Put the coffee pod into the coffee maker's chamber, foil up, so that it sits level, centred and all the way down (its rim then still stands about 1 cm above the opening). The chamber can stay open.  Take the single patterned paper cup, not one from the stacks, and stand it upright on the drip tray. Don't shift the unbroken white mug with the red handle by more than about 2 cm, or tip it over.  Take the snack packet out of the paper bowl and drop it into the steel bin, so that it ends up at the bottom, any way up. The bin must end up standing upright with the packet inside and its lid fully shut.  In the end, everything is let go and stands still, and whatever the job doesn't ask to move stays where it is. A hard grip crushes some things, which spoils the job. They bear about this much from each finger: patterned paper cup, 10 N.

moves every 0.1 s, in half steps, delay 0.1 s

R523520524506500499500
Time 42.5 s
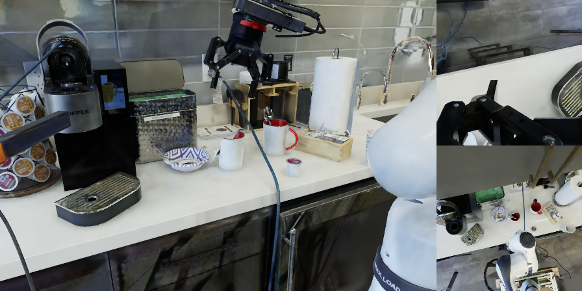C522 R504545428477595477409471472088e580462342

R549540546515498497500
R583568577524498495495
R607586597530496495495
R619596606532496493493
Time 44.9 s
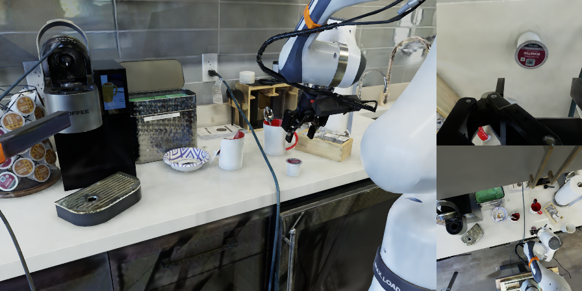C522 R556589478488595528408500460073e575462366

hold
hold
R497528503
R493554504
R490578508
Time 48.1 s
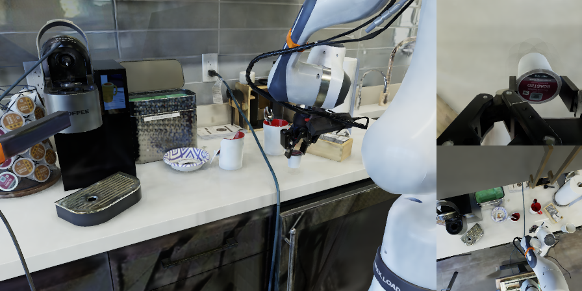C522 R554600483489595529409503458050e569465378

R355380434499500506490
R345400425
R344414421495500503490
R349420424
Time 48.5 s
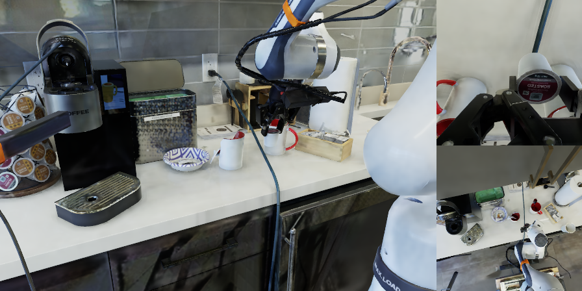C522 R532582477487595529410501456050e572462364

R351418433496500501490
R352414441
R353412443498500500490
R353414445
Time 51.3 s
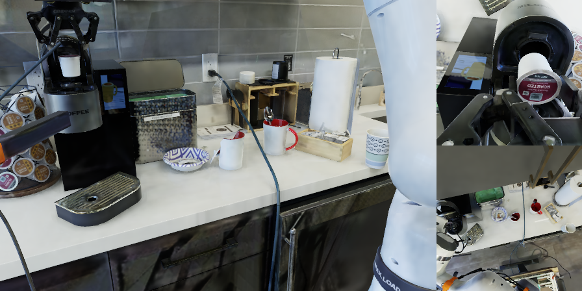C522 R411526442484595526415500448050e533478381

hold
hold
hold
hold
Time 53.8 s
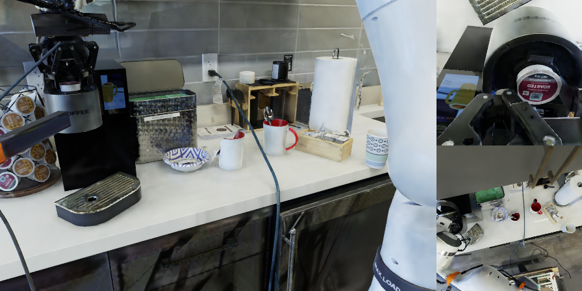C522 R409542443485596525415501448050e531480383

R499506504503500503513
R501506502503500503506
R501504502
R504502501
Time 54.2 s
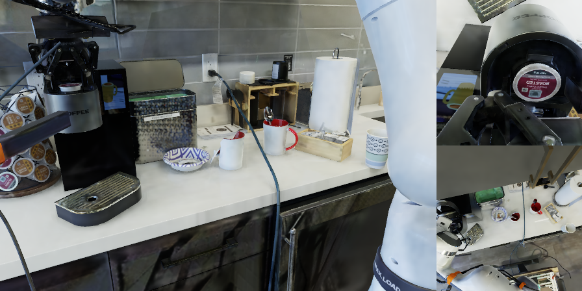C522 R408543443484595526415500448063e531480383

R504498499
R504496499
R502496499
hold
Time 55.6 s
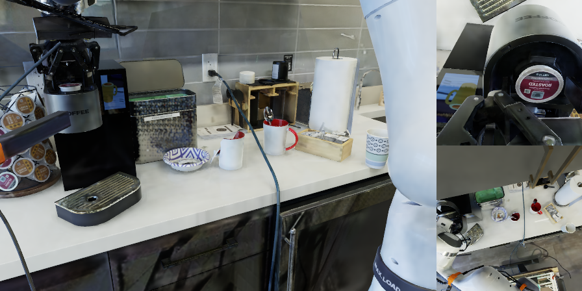C522 R409543443484595527415500448063e533478381

R544408477494514501500
R581394468492518498500
R612450493490520498500
R634512525488522497500
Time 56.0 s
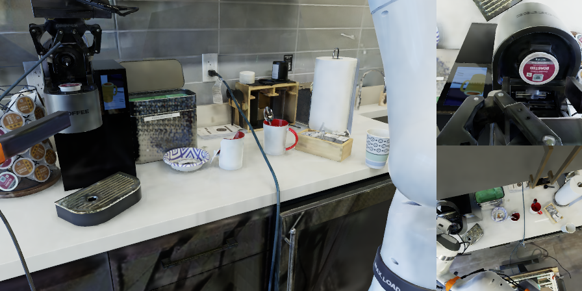C522 R413531442484595528411499454063e535476379

R641576557486522497500
R632612576488522499500
R621624579490518500500
R614622574489516502500
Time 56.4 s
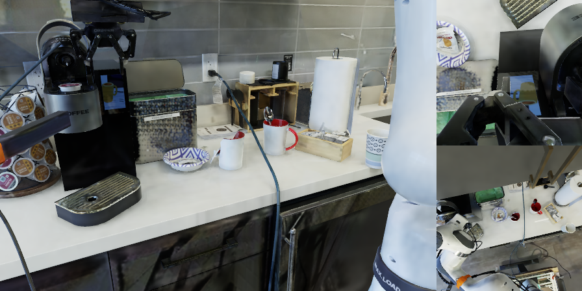C522 R432539453489596526406498465063e544471377

R611614571489516502500
R609606570489514502500
R607602572489514502500
R602602573491512504500
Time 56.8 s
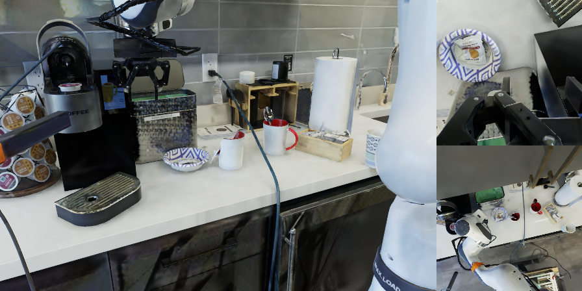C522 R449558467492597523403498477063e548471381

R595604576491512504500
R593610579489512504500
R577618573489512504505
R562624570489512504505
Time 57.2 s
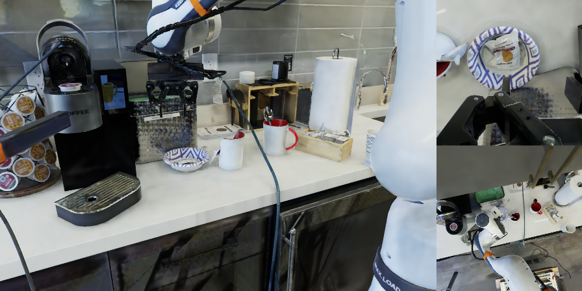C522 R468575482495598521401497488065e549473387

R530612548491508504510
R504598528493506504507
R487560511495502505505
R483528504495500505500
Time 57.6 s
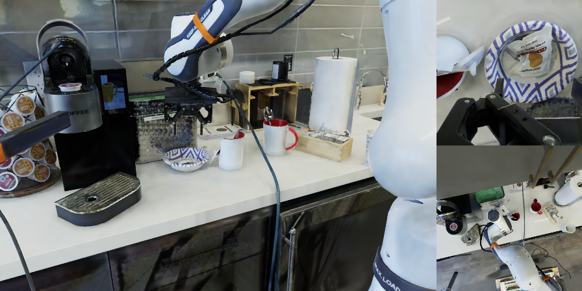C522 R473590488496598519400497492075e548477393

R483504502497500505500
R485494503
R485494503
R487496501
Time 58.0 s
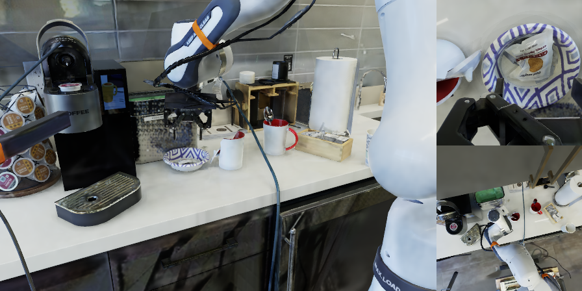C522 R473593488495598519400496493075e547478395

R489496502
R492500500
R496502501
R500504500
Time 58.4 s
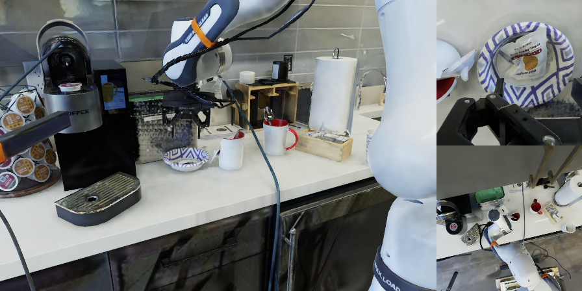C522 R471592488493598518400494493075e547478395

R502504500
R502504500
hold
hold
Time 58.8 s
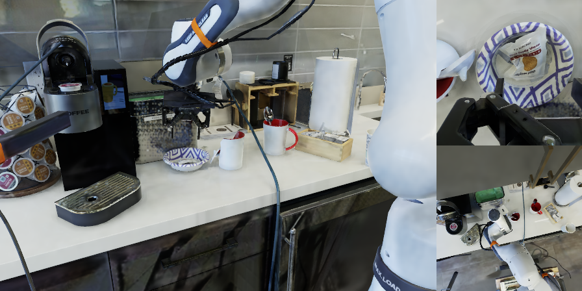C522 R471592488493598518400494493075e547478395

hold
hold
hold
hold
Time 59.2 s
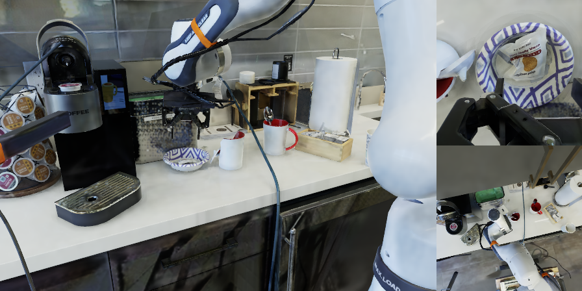C522 R471592488493598517400494492075e546479396

hold
R499532506500498498500
R498566510500492500500
R494592515500490500500
R491604522502490500500
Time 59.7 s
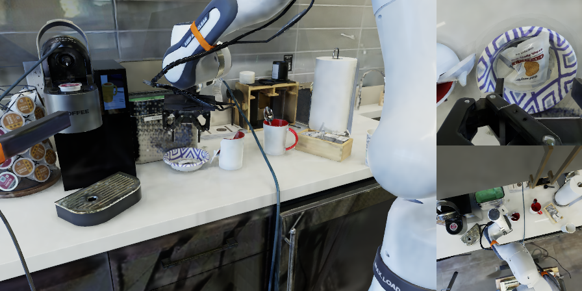C522 R471598487494599515401495490075e545481398

R489596528504494501500
R489582530506496501500
R489562528508496502500
R492548527508496500500
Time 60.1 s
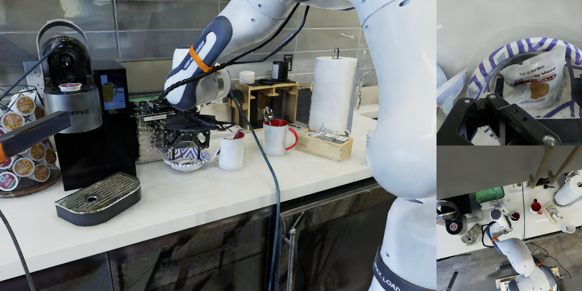C522 R471611489493599513401494489075e543487403

R493528523508498500500
R495514519508498500500
R496504518508498500460
R497500514508498500460
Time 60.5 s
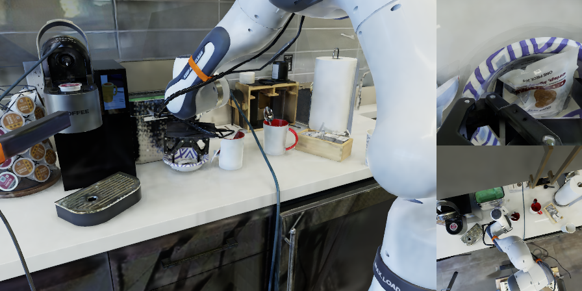C522 R470616490493599513401494488073e541490405

R497500514508498500460
R497500512508498500460
R498502508506498499460
R499504504504500499460
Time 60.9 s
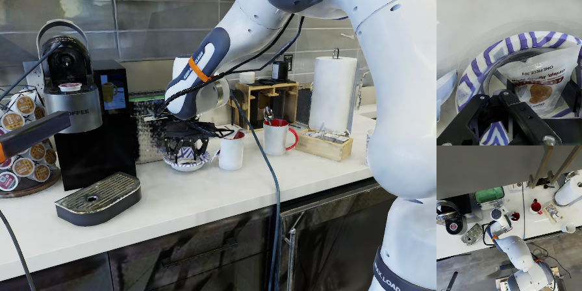C522 R470615492492598516401494487054e541490405

R502504500502500499460
R502504499500502500460
R502504499
R502502499
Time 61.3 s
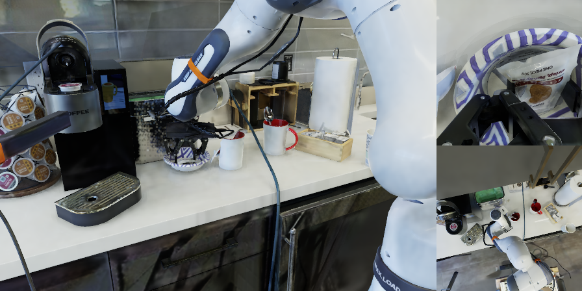C522 R469615492492598517401495486054e540490405

R502502499
R502502499
hold
hold
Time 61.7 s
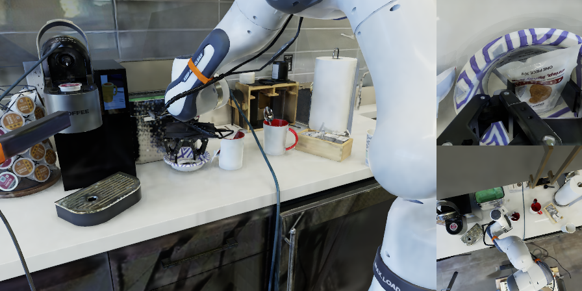C522 R469615492493598517401495487054e540490405

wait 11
R501482496
R501462494
R502440492
R502418490
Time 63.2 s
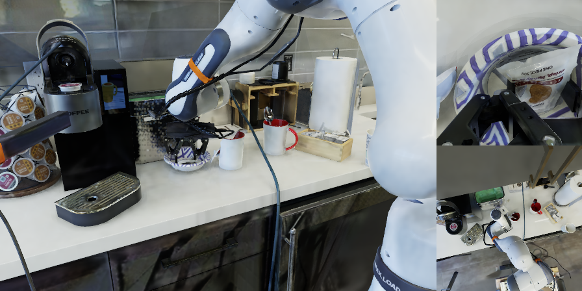C522 R470615492492598517401494488054e541490405

R506380483
R507352477500496500490
R517332461509482506490
R527322447516468512490
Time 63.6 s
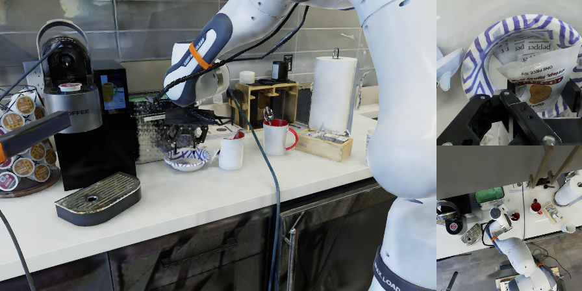C522 R469603493491598518401494487054e544485401

R541330431521456517490
R548340427528450523490
R553350424531446524490
R555356422534444522490
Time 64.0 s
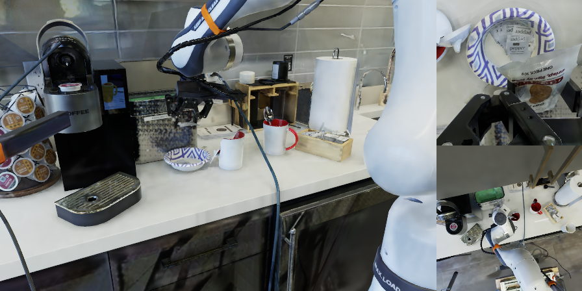C522 R471580487477594524407485468054e553472388

R554360428536444523490
R550366436538444521490
R540396452531458515490
R534402467531458515490
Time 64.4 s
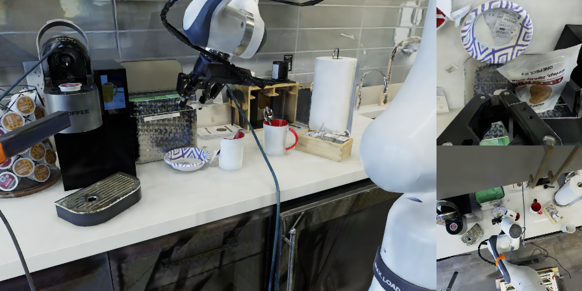C522 R477563479458586528421480442054e562464371

R532402479532454520490
R523414516535448525490
R512426546535444527490
R490440580537442527490
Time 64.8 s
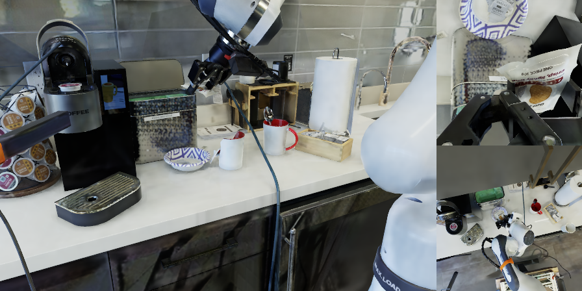C522 R483552479442576530439484422054e566462364

R466446609536440529490
R443448631538438529490
R430452644538438531490
R422454650540440532490
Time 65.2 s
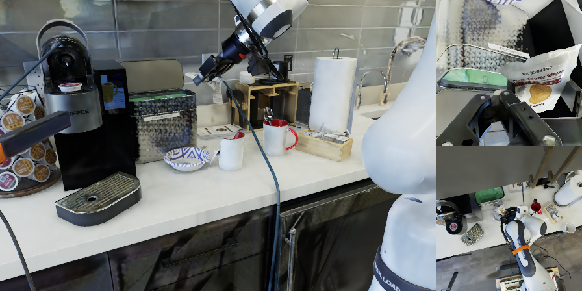C522 R481547493425563521465491407054e565465375

R421454654540440532490
R412466640539440534490
R403478627539440534490
R390502604539442534490
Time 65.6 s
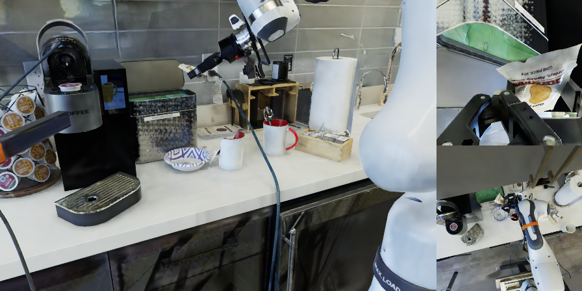C522 R473545508415552509490501401054e561474394

R380518585539444534490
R390518565534452530490
R406510552529460527490
R436488538522474521490
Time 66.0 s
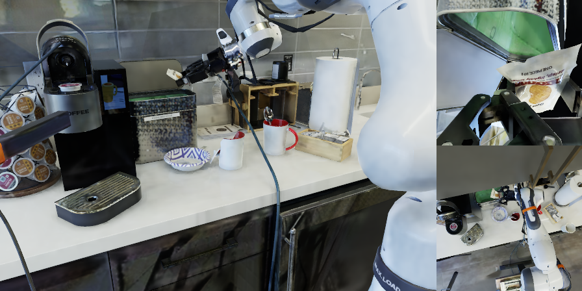C522 R460553518409541494513515402054e556490412

R461470528515484514490
R477464521514490509490
R481468512513492507490
R483470504511492507490
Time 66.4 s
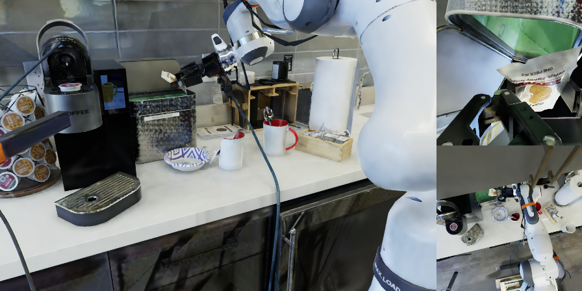C522 R456554522407536490518520404053e554499419

R482468500509492506490
R485472501507494506490
R490482500503496503490
R494494501
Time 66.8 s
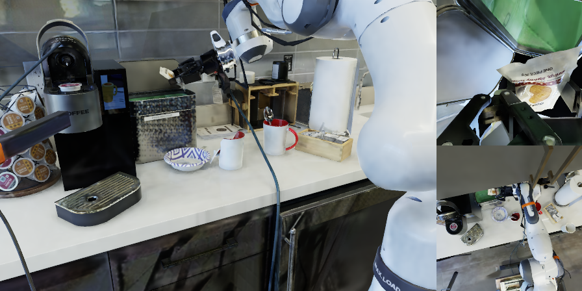C522 R454550522407534488521524405053e554500419

hold
R498504500
hold
hold
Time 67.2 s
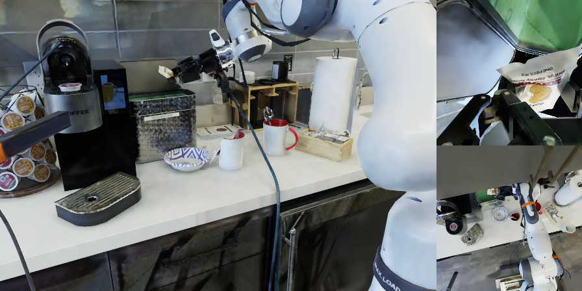C522 R453550522407534488521524405053e554501420

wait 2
R502516499
R502532499
R502530499500500500525
R502524499500500500525
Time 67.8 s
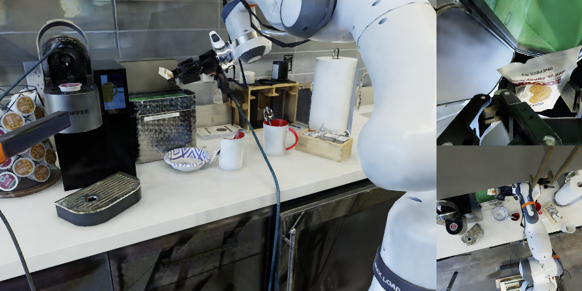C522 R454552522407534488521524405053e554501420

R502512499500500500525
R500504500500502500517
R500500500502502500507
hold
